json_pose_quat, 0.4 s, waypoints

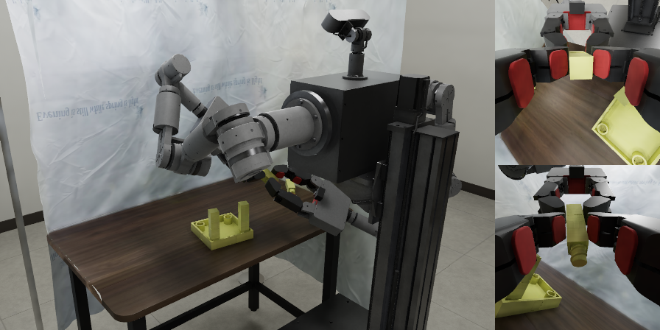R 290 31 209, 66 61 44, 44 -79 42, 28. L 306 52 232, -36 -59 -72, -40 80 -45, 10. Camera -774 1028 784, 72 -60 -34, -64 -77 0
{"right": {"position": [0.290, 0.031, 0.209], "rotation": [0.107, -0.433, -0.305, -0.842], "gripper": 0.028}, "left": {"position": [0.306, 0.052, 0.232], "rotation": [0.243, 0.145, -0.916, 0.283], "gripper": 0.010}}

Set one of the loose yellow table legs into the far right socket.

{"right": {"position": [0.280, 0.024, 0.204], "rotation": [0.108, -0.432, -0.302, -0.843], "gripper": 0.097}, "left": {"position": [0.305, 0.052, 0.232], "rotation": [0.244, 0.145, -0.916, 0.283], "gripper": 0.000}}
